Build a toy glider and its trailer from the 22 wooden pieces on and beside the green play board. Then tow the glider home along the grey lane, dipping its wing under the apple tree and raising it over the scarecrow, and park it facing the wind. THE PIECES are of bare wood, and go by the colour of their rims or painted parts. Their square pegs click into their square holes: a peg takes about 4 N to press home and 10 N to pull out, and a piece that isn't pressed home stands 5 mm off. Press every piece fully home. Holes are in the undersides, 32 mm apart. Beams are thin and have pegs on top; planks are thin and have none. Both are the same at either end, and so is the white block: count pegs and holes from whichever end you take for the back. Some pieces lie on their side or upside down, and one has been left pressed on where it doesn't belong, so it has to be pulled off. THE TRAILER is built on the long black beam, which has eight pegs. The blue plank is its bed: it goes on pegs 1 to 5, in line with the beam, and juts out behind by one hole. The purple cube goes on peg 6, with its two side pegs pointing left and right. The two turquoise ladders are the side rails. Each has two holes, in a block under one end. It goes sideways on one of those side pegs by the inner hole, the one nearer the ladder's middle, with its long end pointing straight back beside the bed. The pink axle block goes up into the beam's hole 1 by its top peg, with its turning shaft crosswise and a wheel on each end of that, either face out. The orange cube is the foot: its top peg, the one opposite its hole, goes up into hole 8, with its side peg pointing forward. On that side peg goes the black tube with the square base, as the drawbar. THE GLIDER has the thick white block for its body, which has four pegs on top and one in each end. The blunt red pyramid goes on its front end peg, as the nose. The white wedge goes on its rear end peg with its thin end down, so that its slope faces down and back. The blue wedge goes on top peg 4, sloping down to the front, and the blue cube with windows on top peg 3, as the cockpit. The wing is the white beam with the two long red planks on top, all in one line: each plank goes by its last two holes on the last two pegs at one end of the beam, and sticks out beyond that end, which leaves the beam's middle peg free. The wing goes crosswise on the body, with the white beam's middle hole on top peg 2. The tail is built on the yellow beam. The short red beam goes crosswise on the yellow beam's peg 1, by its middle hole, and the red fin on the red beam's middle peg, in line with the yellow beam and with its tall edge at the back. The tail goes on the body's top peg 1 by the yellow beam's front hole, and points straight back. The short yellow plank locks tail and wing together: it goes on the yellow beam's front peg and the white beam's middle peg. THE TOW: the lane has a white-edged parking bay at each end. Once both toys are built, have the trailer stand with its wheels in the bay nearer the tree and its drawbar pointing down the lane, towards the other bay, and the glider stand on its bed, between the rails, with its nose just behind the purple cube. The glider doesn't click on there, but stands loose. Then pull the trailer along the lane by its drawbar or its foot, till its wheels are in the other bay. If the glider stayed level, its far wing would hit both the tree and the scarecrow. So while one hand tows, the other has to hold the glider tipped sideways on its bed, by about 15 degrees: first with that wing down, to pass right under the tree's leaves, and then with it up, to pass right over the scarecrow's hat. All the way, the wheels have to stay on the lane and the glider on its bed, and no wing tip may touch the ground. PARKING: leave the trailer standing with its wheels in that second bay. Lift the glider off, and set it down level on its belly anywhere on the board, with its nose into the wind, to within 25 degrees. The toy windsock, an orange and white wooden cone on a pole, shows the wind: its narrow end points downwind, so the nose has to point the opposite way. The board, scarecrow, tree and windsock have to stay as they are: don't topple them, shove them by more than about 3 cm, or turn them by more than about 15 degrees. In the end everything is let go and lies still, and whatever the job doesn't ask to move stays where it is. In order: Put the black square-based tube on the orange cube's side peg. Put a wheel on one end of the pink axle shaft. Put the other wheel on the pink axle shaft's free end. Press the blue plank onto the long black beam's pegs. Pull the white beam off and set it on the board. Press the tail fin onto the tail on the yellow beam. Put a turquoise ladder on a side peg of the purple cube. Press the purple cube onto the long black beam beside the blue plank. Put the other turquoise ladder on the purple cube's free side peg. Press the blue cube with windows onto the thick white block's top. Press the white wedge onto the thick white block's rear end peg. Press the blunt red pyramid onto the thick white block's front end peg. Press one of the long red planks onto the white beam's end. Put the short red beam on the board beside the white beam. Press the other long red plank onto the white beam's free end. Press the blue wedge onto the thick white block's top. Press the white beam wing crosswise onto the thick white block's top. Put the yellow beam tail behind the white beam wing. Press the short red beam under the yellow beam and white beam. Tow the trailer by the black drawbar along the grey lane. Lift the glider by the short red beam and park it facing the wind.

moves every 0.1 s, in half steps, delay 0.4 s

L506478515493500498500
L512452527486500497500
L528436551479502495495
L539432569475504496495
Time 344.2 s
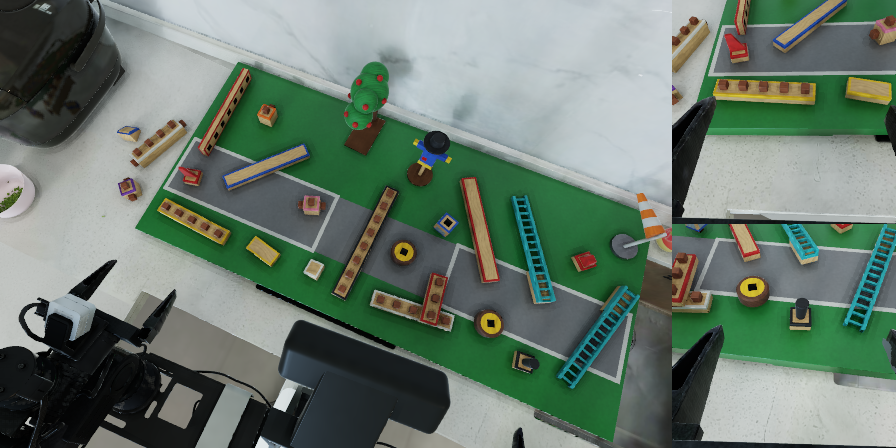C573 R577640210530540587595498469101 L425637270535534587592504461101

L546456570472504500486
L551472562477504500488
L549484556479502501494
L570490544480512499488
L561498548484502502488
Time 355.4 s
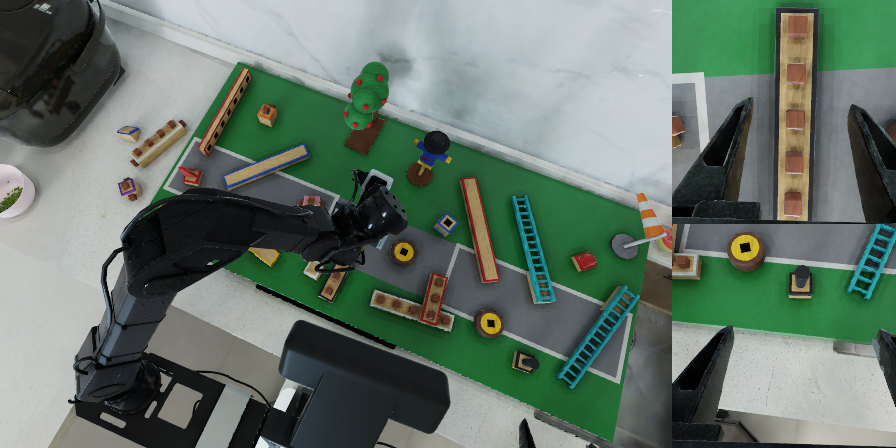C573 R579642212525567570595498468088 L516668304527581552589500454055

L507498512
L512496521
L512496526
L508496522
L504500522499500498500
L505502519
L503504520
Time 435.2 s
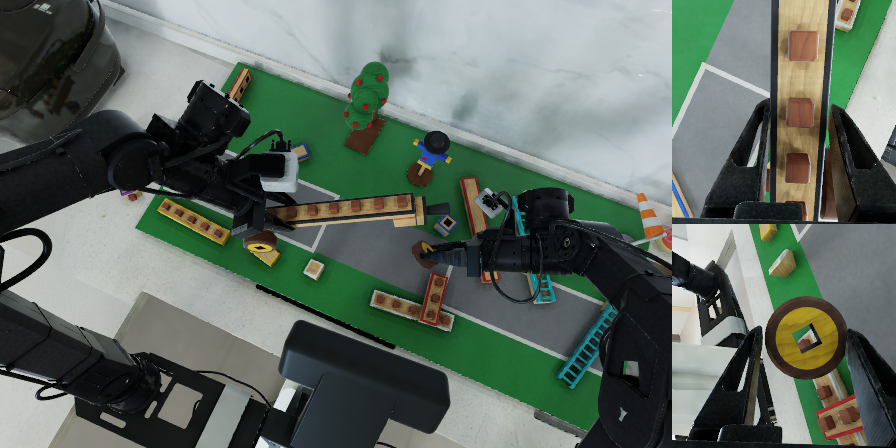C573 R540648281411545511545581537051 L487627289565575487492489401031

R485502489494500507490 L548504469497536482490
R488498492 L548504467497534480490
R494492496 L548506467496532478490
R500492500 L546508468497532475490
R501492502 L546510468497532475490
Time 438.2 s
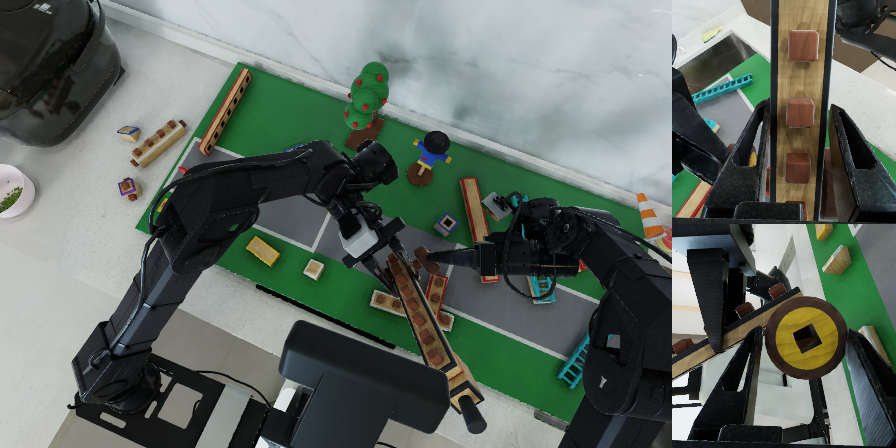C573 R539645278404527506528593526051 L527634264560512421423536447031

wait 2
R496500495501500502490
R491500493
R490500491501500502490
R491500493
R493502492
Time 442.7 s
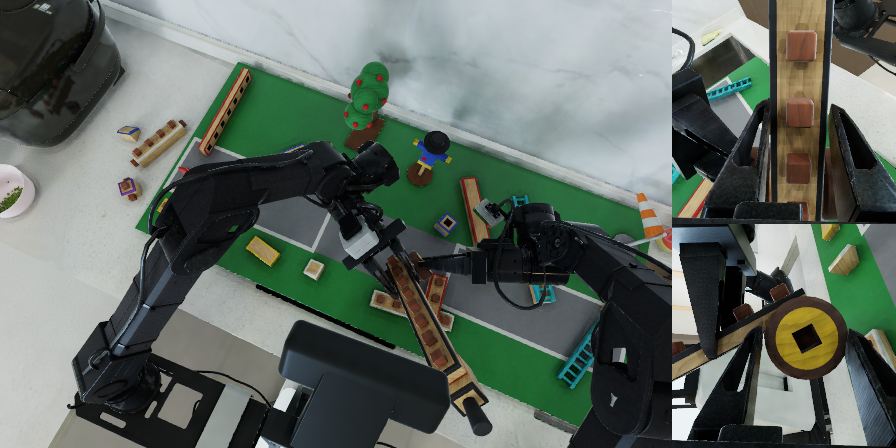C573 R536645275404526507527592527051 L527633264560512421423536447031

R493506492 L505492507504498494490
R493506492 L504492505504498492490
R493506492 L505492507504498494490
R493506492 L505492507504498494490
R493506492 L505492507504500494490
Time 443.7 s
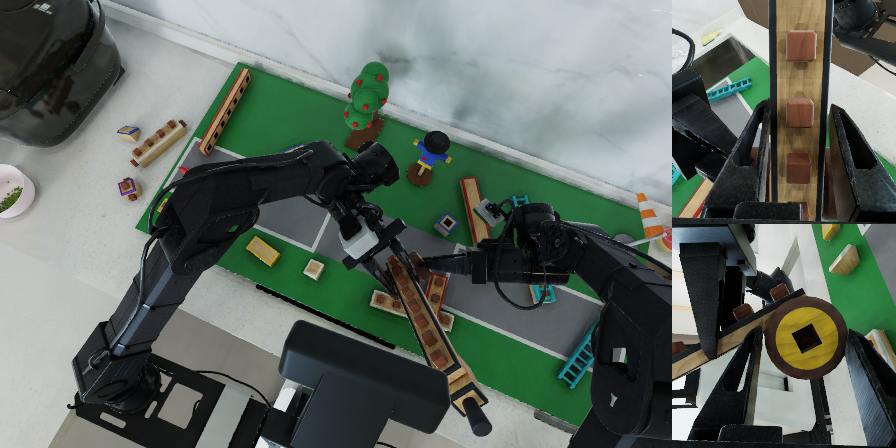C573 R536645275404526507526592528051 L527633264559512420423536448031

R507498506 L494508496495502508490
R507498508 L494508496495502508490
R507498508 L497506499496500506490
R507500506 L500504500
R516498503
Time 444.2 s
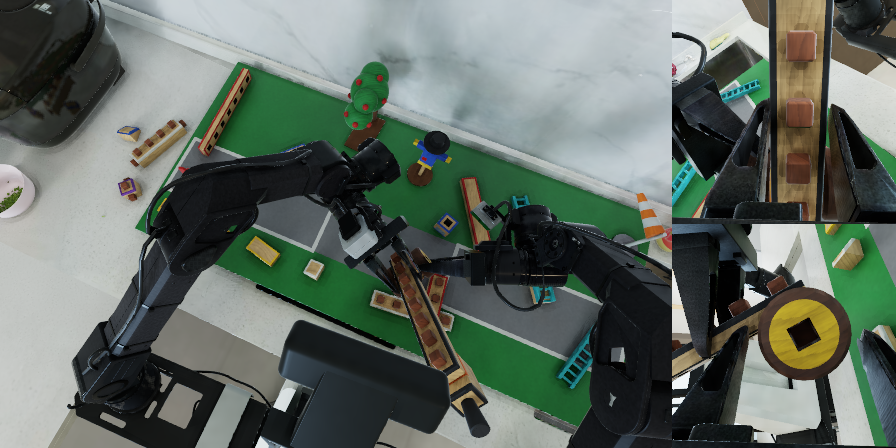C573 R535645274403525505526593525069 L527632264560511421424539448031

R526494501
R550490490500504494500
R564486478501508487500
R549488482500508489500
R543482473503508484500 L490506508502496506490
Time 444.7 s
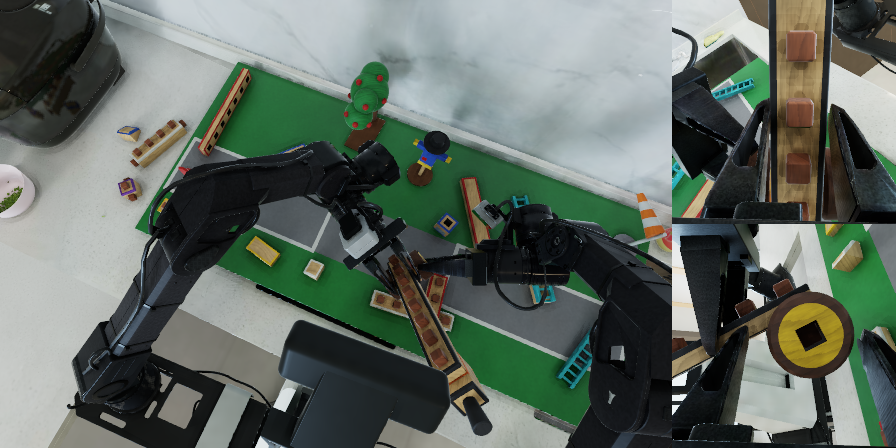C573 R537644274403525505526593528069 L527633264560511421424537447031

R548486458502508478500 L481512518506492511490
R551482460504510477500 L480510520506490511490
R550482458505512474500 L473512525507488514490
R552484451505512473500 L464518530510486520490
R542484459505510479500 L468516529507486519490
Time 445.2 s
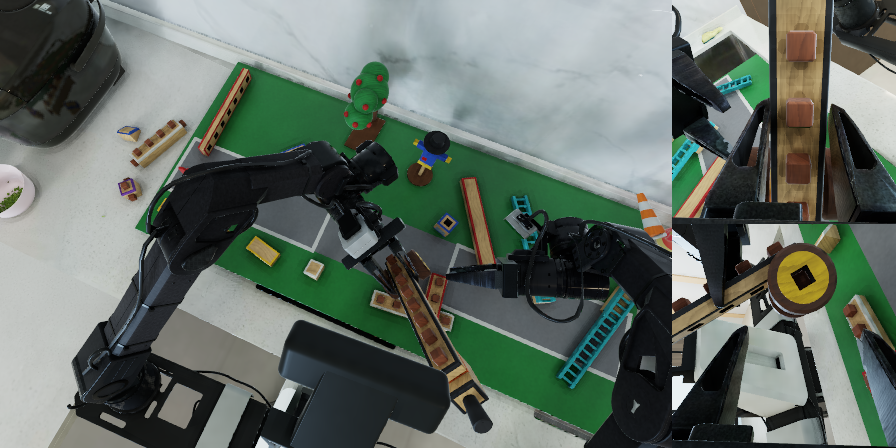C573 R551642267409539511541587527069 L525635266562516423423534446031

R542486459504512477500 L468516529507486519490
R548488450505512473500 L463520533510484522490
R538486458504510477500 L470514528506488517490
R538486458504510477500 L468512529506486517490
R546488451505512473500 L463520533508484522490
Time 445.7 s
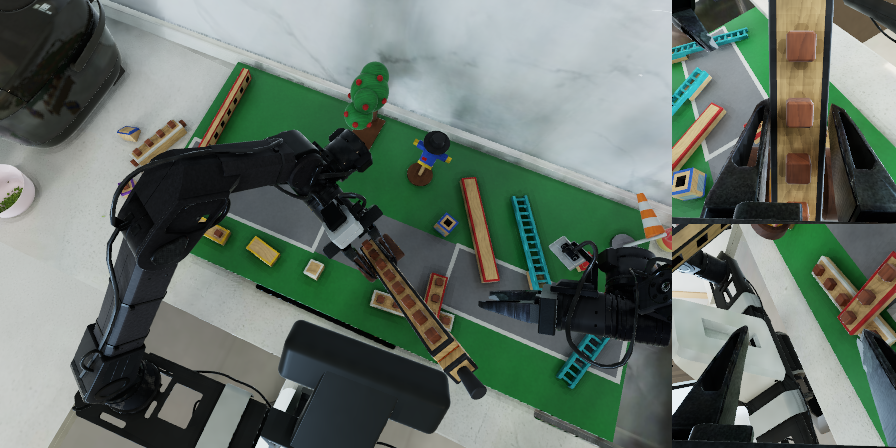C573 R562640257421557520561575526069 L518639273566531432425525439031

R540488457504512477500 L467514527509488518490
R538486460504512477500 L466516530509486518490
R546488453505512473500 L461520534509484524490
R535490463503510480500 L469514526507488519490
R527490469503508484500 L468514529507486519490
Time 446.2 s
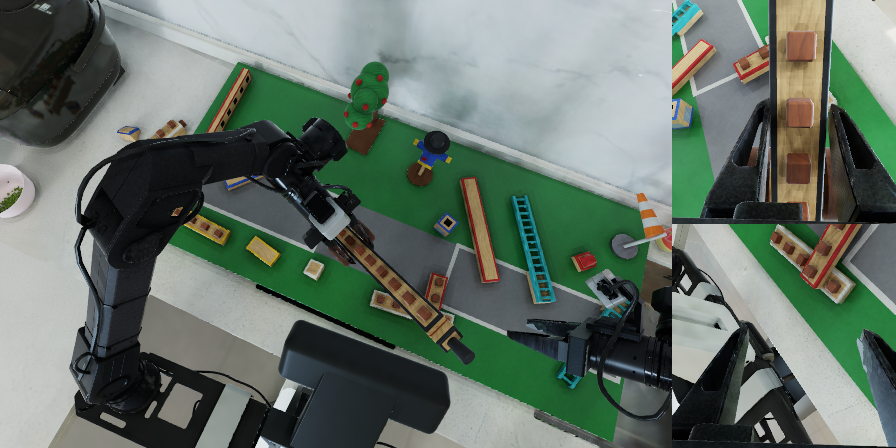C573 R572637247436571529577560523069 L510644281567547443429518431031

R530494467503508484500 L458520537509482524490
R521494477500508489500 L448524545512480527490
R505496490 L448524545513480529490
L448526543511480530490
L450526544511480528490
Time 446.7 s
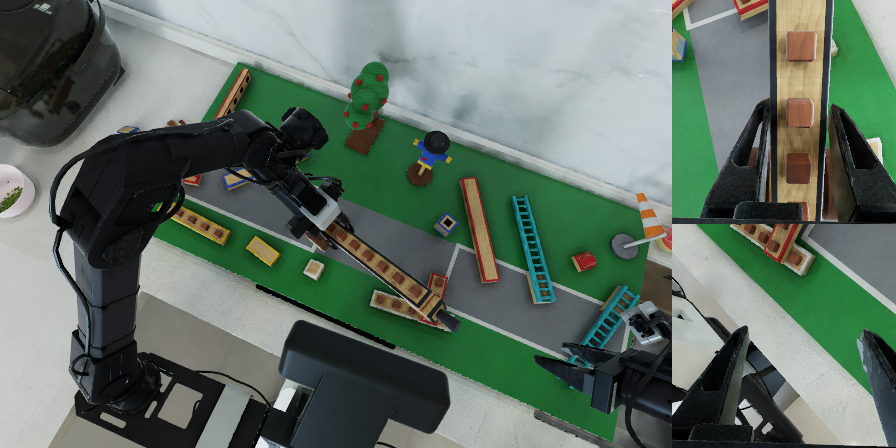C573 R580636239449579534586547520069 L502648288564562454436511424031

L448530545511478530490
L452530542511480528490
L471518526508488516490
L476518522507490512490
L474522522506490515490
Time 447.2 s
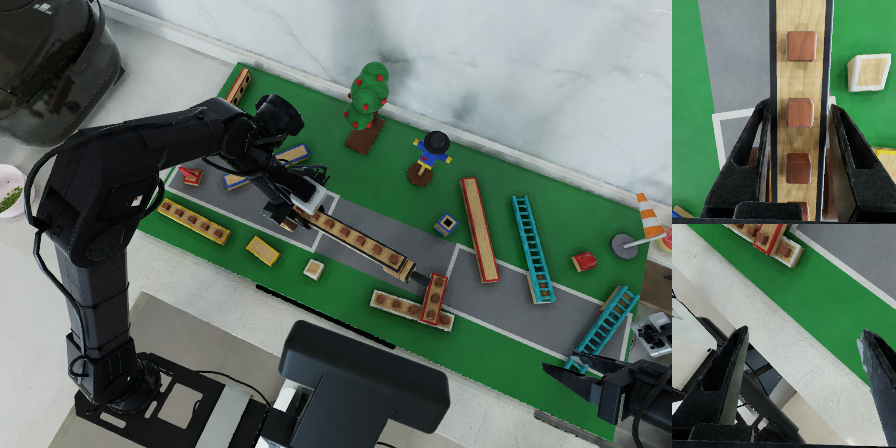C573 R581635238451580535587545518069 L489655299551581473449503414031

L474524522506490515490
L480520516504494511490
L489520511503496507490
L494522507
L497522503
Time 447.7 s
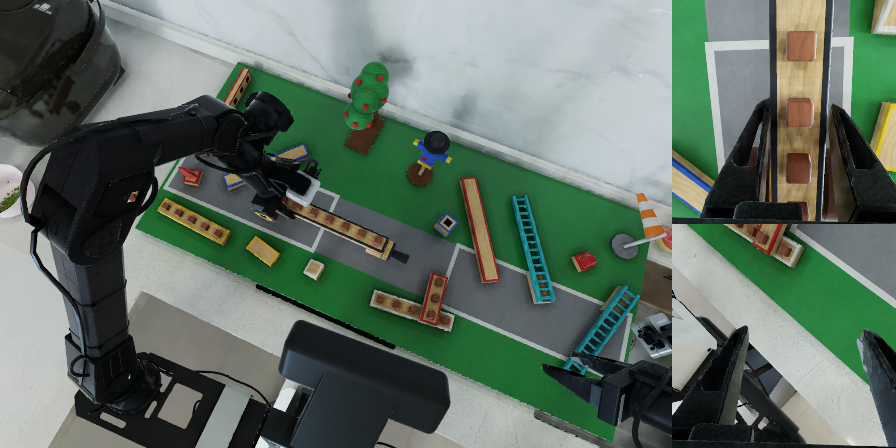C573 R581635238452580535587545518069 L481660305541589482457502410031

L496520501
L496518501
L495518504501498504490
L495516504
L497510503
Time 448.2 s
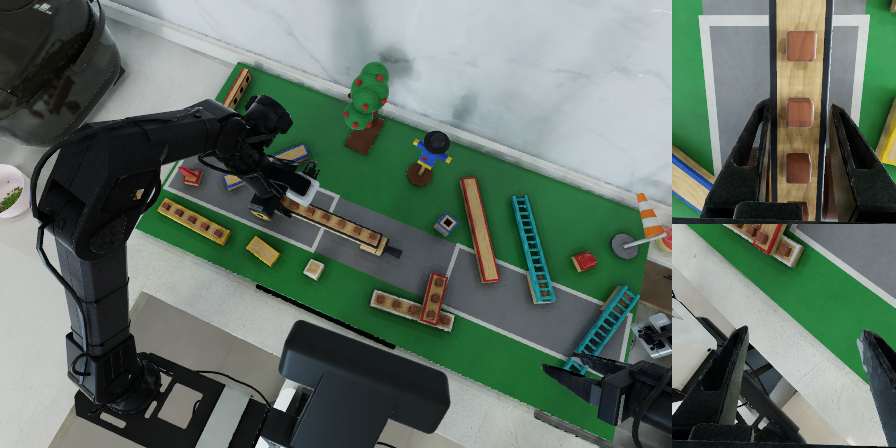C573 R581635238452580535587545518069 L480665307539591483459501409031

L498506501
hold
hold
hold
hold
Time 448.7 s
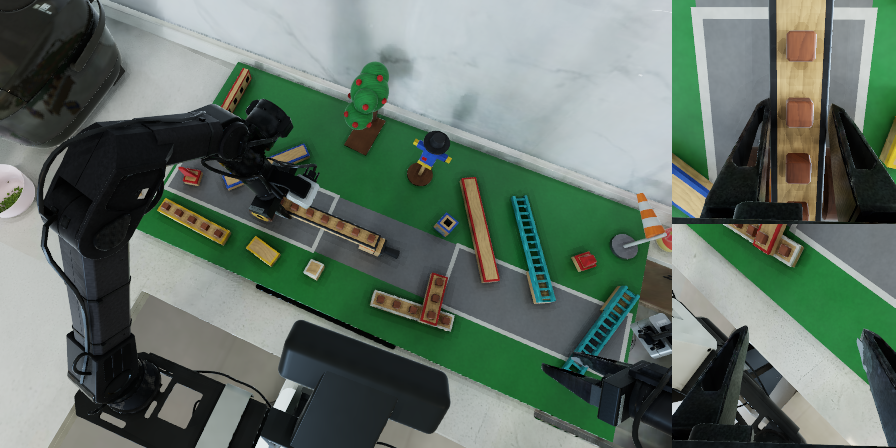C573 R581635238452580535588545518069 L480667307538591484459501409031

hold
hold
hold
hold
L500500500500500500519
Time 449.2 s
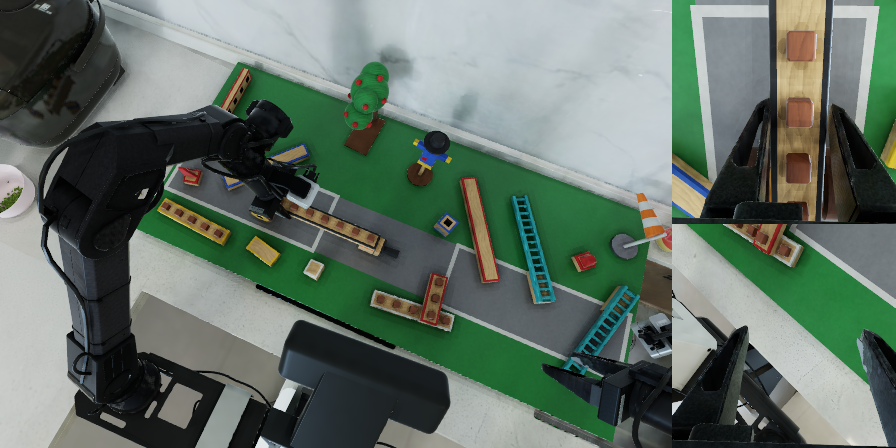C573 R581635238452580535588545518069 L480667307538591484460501409031

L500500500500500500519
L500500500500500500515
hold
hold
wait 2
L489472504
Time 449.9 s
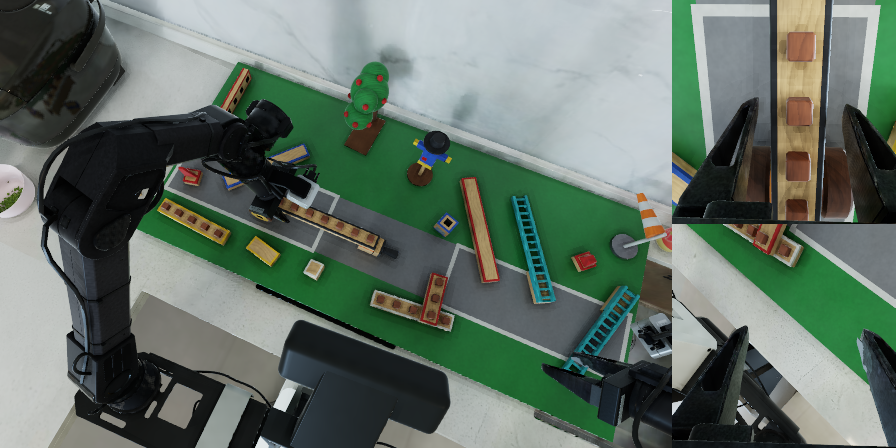C573 R581635238452580535588545518069 L480667307538591484460501409048

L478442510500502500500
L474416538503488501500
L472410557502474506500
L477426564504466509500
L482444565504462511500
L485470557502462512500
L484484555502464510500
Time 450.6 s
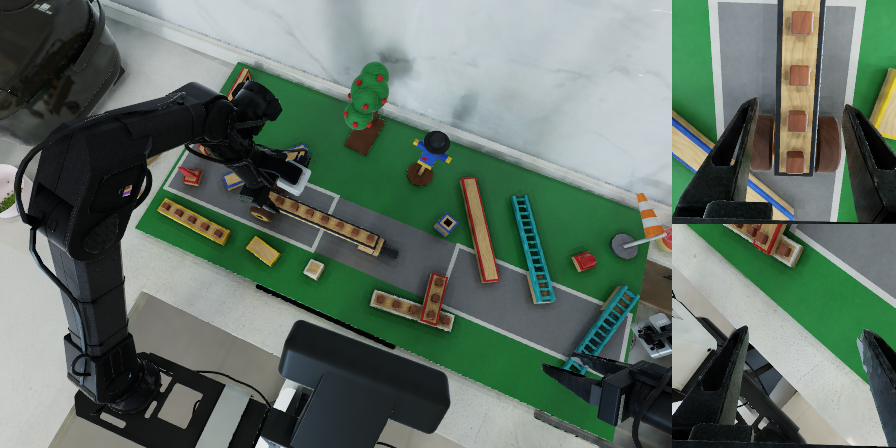C573 R581635238452580535588545518069 L474652313537592488470499405048

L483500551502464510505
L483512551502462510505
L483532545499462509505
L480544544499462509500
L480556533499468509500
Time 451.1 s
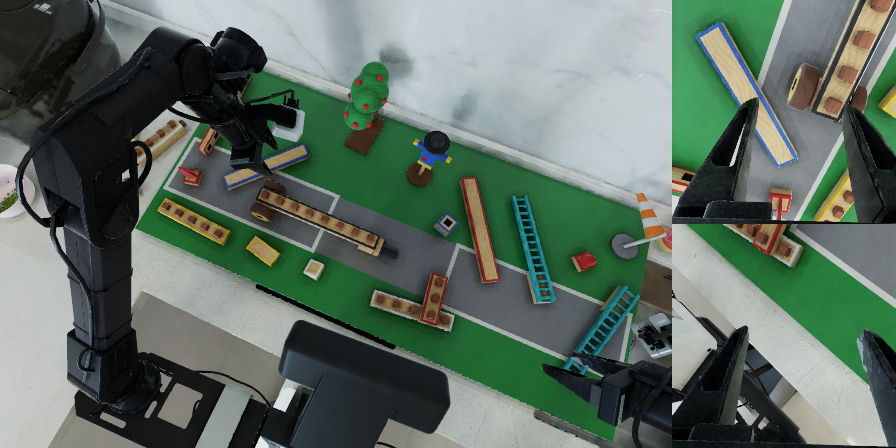C573 R581635238452580535588545518069 L471645325531595499501499400050

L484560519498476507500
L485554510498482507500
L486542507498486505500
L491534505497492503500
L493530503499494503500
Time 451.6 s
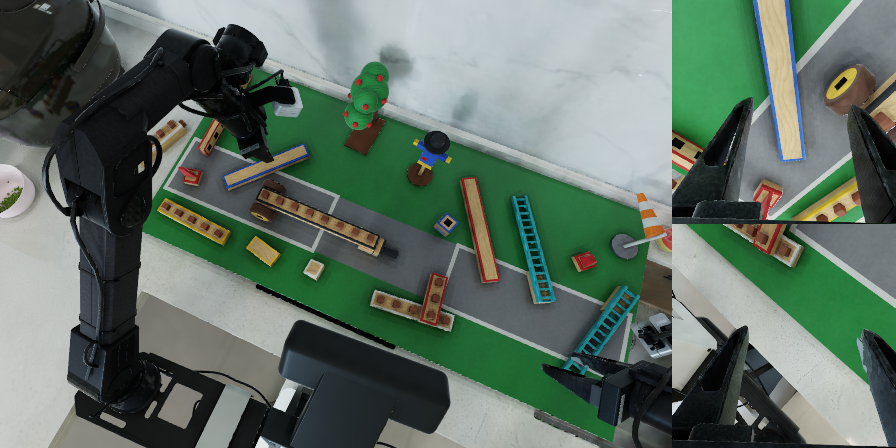C573 R581635238452580535588545518069 L468655334523597507531500405054

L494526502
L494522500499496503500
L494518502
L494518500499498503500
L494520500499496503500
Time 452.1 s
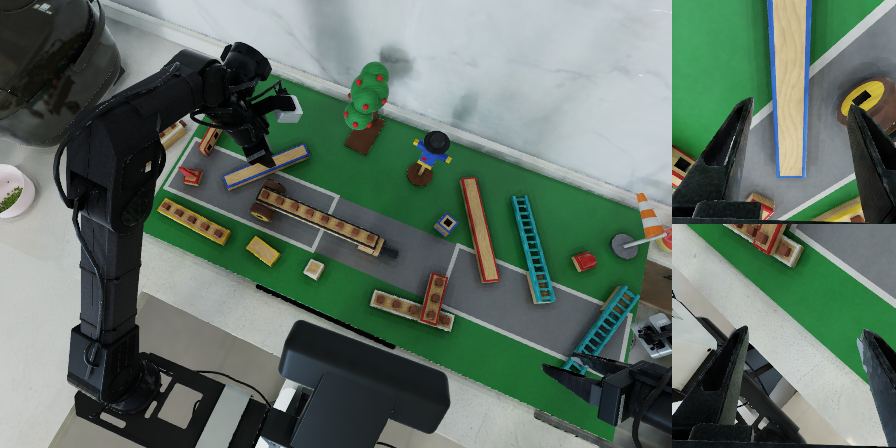C573 R581635238452580535588545518069 L466663335521598508538500408054

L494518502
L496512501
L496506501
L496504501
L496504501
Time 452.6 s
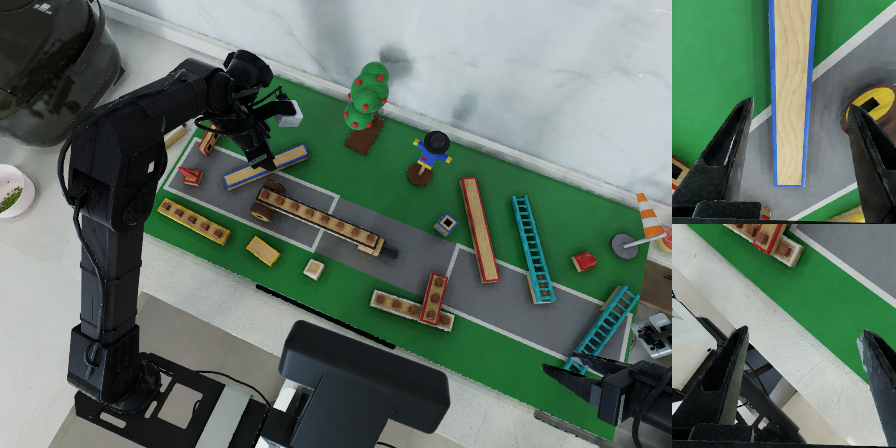C573 R581635238452580535588545518069 L466666335520598508540500408054

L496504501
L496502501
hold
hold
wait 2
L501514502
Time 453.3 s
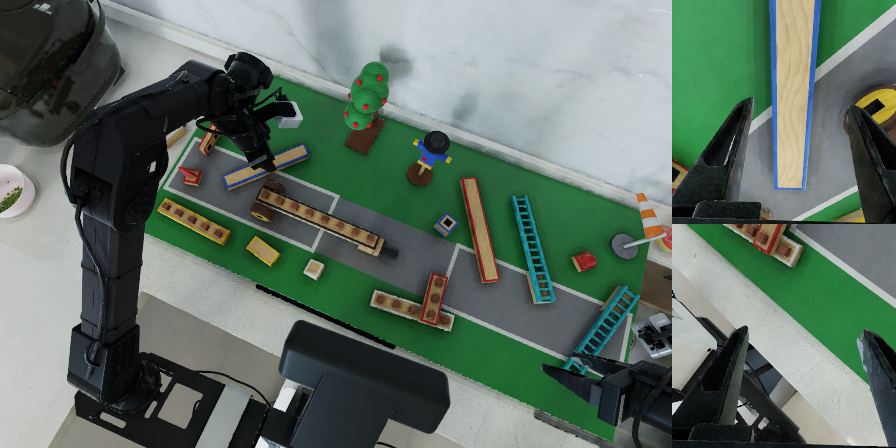C573 R581635238452580535588545518069 L465667336519598508541500409054

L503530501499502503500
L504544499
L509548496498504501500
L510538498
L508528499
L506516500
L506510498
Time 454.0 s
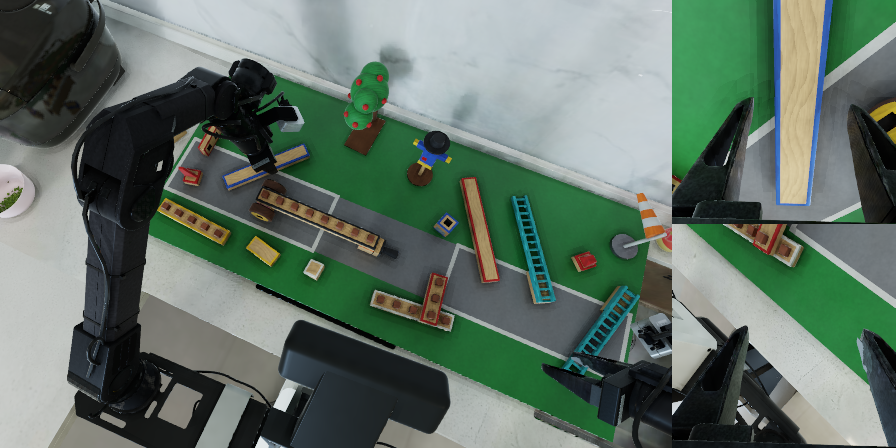C573 R581635238452580535588545518069 L466675337518598508540500409054

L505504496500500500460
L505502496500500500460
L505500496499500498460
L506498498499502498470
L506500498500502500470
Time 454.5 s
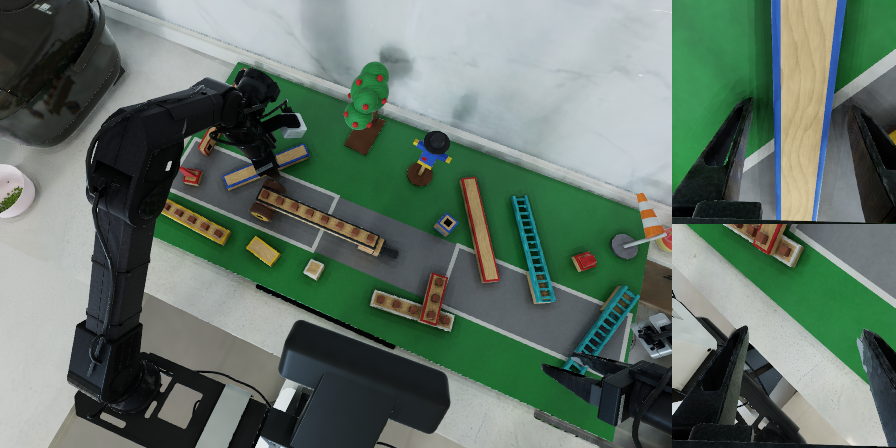C573 R581635238452580535588545518069 L466678337518598508540500409041

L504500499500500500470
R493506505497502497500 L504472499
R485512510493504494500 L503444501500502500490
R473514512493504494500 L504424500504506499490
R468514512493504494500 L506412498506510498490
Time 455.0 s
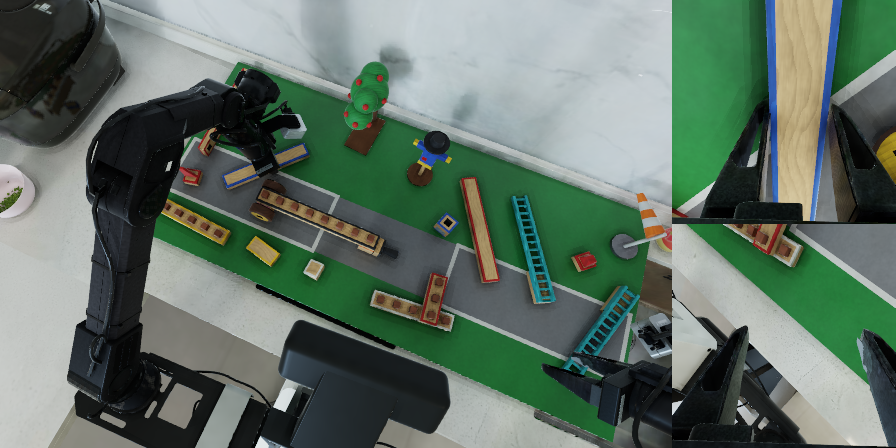C573 R581636238453581535588545516069 L466678336517598507540500408031

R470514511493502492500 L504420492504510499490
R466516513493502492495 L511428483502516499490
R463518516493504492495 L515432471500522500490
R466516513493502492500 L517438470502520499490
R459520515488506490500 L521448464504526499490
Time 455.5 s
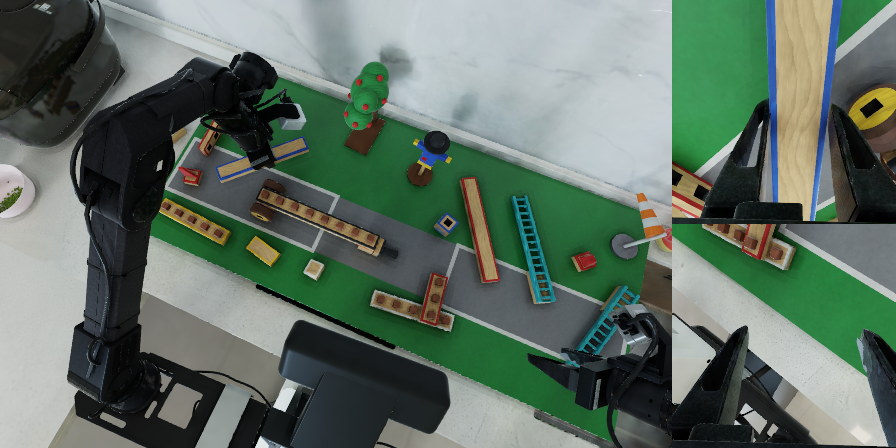C573 R577639240460586532591540507069 L466664335518598506536500407031

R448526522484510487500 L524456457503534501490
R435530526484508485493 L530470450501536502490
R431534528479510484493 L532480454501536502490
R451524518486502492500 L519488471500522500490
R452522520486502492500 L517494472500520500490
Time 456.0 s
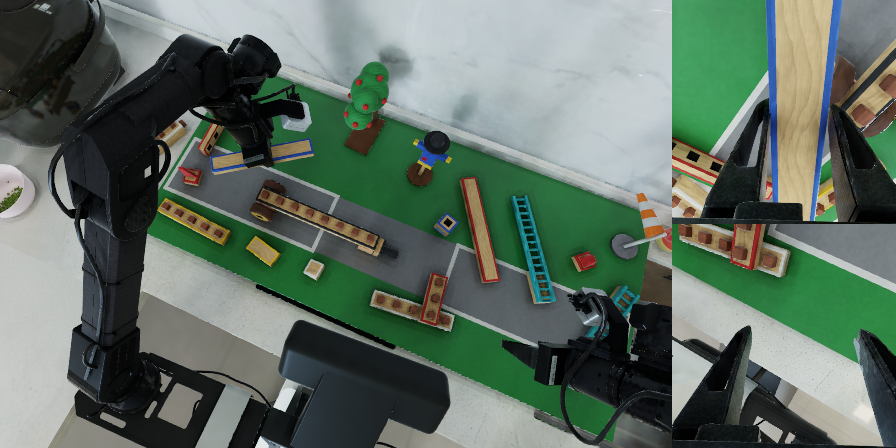C573 R569644245473593526595529493065 L471651326518598502514499401031

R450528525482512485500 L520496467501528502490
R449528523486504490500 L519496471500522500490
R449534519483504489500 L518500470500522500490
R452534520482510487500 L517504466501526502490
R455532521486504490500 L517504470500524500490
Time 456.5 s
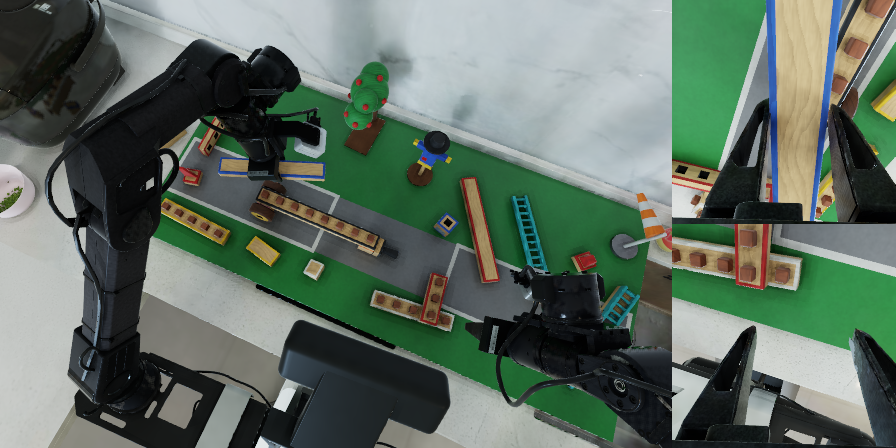C573 R557651251489599513596514477059 L477649317517598497487500401031

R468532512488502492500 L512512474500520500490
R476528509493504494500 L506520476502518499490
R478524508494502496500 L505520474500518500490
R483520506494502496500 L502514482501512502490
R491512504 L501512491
